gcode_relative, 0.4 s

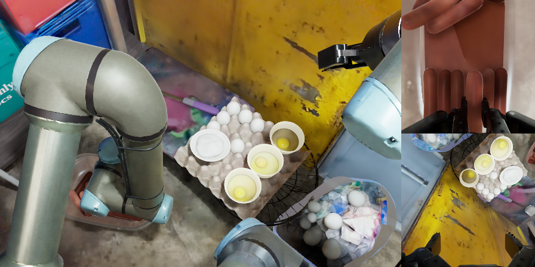R 371 -264 727, 48 -1 -88, -2 100 -2, 87. L 391 216 61, 0 0 -100, 97 -23 0, 21. Camera -17 16 1232, 46 -3 -89, -4 -100 1

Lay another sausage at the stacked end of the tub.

T2 G91 G1 X-0.4 Y-0.1 Z-8.7 A0.0 B0.0 C0.0 S20.3
